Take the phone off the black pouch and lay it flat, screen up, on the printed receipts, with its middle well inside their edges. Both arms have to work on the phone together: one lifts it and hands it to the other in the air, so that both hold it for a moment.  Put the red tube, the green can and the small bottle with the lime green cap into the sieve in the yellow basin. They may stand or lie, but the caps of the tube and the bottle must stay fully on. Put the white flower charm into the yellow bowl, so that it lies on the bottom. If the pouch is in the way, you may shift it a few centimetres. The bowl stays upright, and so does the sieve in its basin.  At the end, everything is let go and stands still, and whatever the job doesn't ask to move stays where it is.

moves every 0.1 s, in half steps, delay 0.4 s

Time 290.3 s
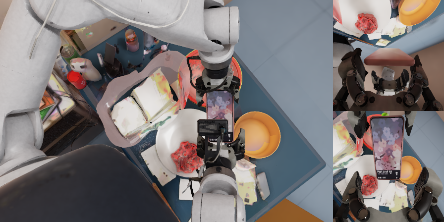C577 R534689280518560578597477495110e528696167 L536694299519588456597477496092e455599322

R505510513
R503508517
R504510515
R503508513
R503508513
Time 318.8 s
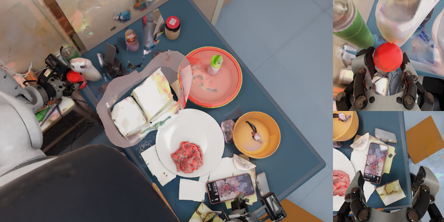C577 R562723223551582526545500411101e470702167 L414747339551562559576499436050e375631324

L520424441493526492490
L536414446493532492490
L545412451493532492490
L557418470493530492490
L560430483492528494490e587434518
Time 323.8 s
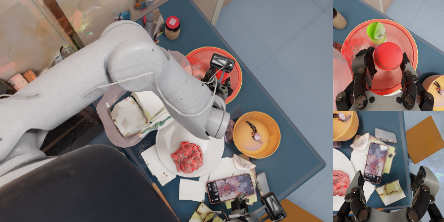C577 R562723223551582526546500411101e470702167 L543725332528563572593499464050e480622304

L501520498
L501518498
L501516498
L501516498
L500516500
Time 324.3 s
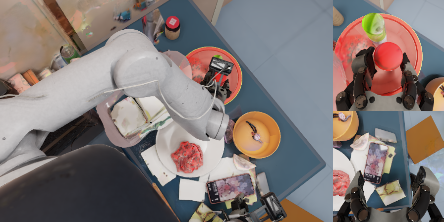C577 R562723223551582526546500411101e470702167 L544730332528563573594499465050e482627303

L499510497
L499504497
hold
hold
hold
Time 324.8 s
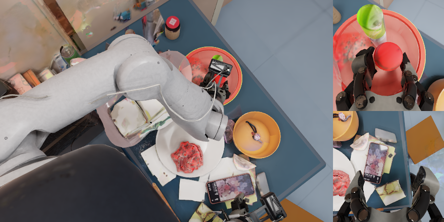C577 R562723223551582526546500411101e470702167 L544734332527563573594499465050e482630302

hold
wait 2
L500502500500500500525
L500502500500498500525
L500500500499498502521
L500500500499500502505
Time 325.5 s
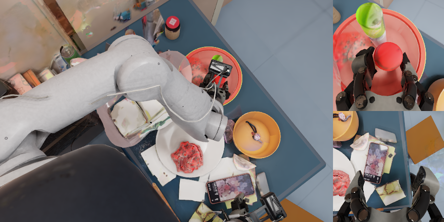C577 R562723223551582526546500411101e470702167 L544734332528562573594499465050e482630302

hold
hold
hold
L497474492
L495446484
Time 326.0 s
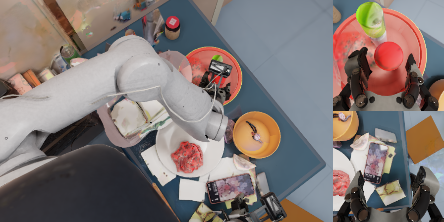C577 R562723223551582526546500411101e470702167 L544735332527563573594500465073e482630302

L493416474498508499500
L489400468496514500500
L479406474492524503500
L470420480490532506500
L452444494489534508500
L445460502490536506500
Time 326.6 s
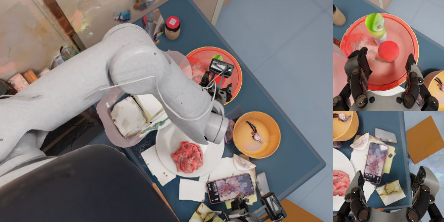C577 R562723223551582526546500411101e470702167 L542723328529564571593500462073e480619304

L435476510491534509500
L431482513491534509500
L429486516493534510500
L426488519493532510500
L428492520492532512500e417462519
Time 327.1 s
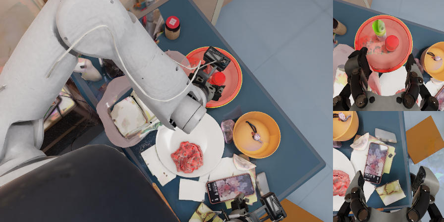C577 R562723223551582526546500411101e470702167 L533708323545572553576499436073e464597313

L427494522494532513500e420466514
L427496522495532511500
L424496523496534512500
L423498524498532513500
L424498527498532513500
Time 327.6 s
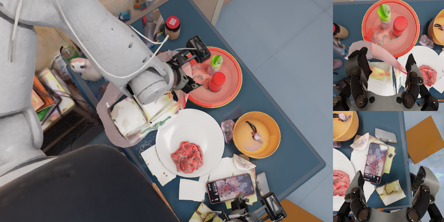C577 R562723223551582526546500411101e470702167 L516705326553580530551499414073e445585318

L425498525498532513500
L428498529500532513500
L428500529500532513500e463490497
L427500531503532513500e464494500
L430500528503530513500
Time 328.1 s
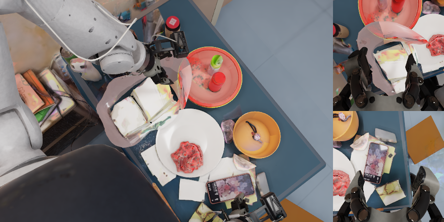C577 R562723223551582526546500411101e470702167 L498705329550586509519499402073e431578317

L431500526503532513500
L430500528504532511500
L430500528504532511500
L431500526504532511500
L433500527505534512500
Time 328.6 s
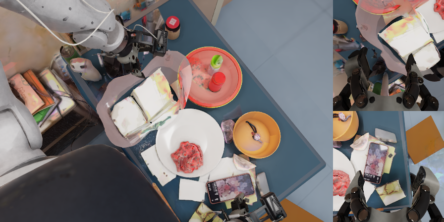C577 R562723223551582526546500411101e470702167 L480705333540591494487499401073e424576315

L431502526505534512500
L433502527506534510500e471504505
L433502527506532510500e469504505
L434502525507532508500
L434504525509534509500
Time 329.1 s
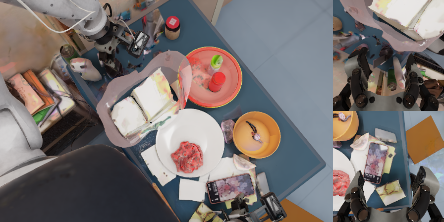C577 R562723223551582526546500411101e470702167 L461705339526595486455499411073e420575315

L434506525509534509500
L434508525510534507500
L432510524512534508500
L433510523512534508500
L434512521510532507500
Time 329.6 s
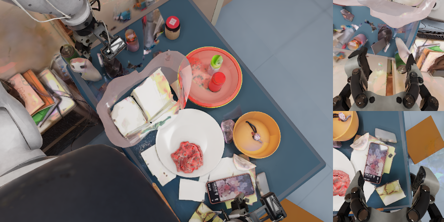C577 R562723223551582526546500411101e470702167 L444706345512598486428499430073e415576316

L432516520510532507500
L431518517513534506500
L432522515513532506500
L432526515511530505500
L459518506505518503500
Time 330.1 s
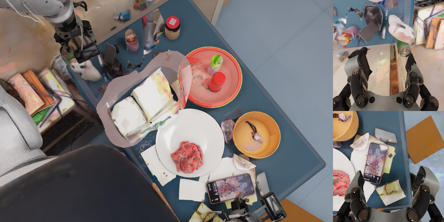C577 R562723223551582526546500411101e470702167 L427708352502600495410500457073e412576316

L465524503503512504500
L469530509506516501500
L466532505505514503500
L479518501504506502500
L491518500
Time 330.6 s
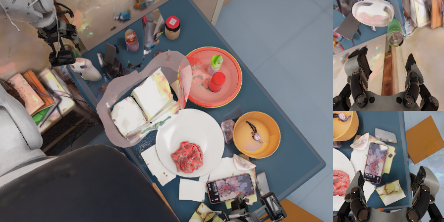C577 R562723223551582526546500411101e470702167 L413713356498600505402499482073e411578318

L494524499
L496524498
L497518501500502500500e507514512
L497516501e508512511
L497516501
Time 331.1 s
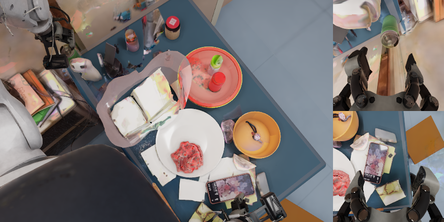C577 R562723223551582526546500411101e470702167 L408719358498600509401499489073e410582321

L500516500
L497516501
L497510501
L498504499
hold
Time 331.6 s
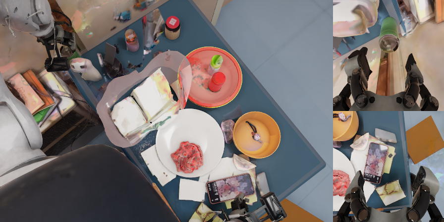C577 R562723223551582526546500411101e470702167 L408724358498600509400499490073e410585324

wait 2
L499524502497510501500
L498542504497516501500
L498538504497512501500
L499530502497506501500
L502528501
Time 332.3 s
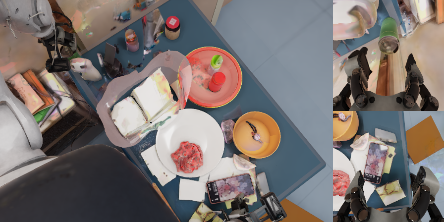C577 R562723223551582526546500411101e470702167 L408726358498600509400499492073e410587325

L500526500
L500520500
L499516502
L500514500
L500514500
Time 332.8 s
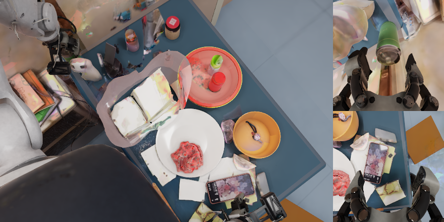C577 R562723223551582526546500411101e470702167 L407734358498600507400498499073e408594329

L500514500
L499512502
L499508502
hold
Le510500503
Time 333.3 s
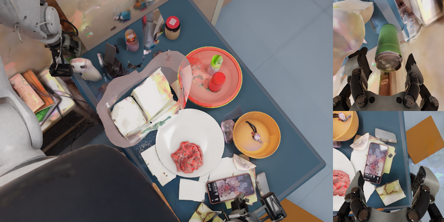C577 R562723223551582526546500411101e470702167 L407738358498600507400498499073e407598331

Le511500501
hold
hold
hold
L502498501501500498460
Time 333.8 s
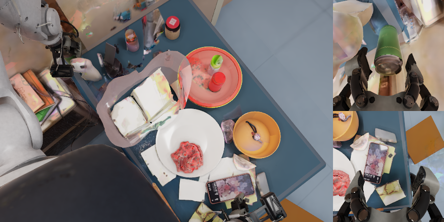C577 R562723223551582526546500411101e470702167 L407740358498600507400498499073e407599332

L500498500501500498460
L496500498500500500460
L501500498500500500460
L501500498500500500460
L501500498500500500460
